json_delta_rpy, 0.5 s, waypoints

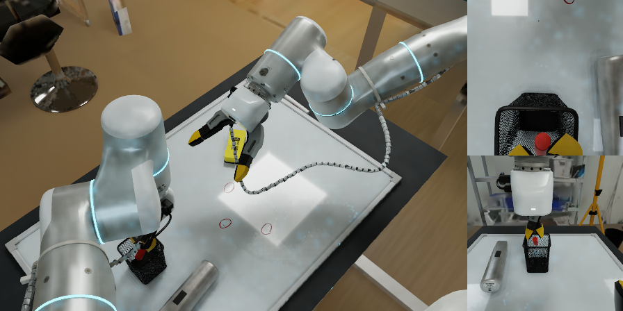R 772 43 201, 1 91 -42, 100 -1 0, 133. L 764 267 121, 0 5 -100, -100 5 0, 16. Camera 322 443 1018, 42 -44 -79, -73 -68 0

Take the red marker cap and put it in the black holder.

{"right": {"position": {"x": 0.2, "y": -0.1, "z": 0.0}, "grip": 1.00}, "left": {"position": {"x": 0.0, "y": -0.3, "z": -32.1}, "rotation": {"roll": -0.1, "pitch": 0.1, "yaw": 0.0}, "grip": 0.00}}
